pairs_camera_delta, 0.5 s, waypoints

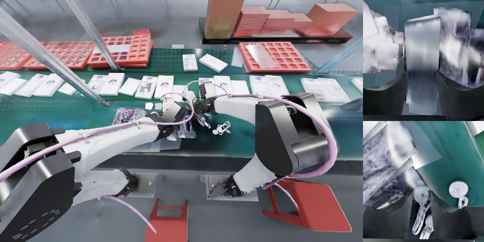R 71 -33 630, -48 8 87, 57 -73 38, 30. L -61 22 577, -6 -20 98, 100 -8 4, 48. Camera 571, 0 -45 -90

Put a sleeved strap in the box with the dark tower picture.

R: position x=+2 y=-2 z=+0 rotation rx=+0.7 ry=+0.4 rz=-0.2 grip=-12 | L: position x=+3 y=-20 z=-26 rotation rx=+4.1 ry=+3.3 rz=-1.5 grip=-12
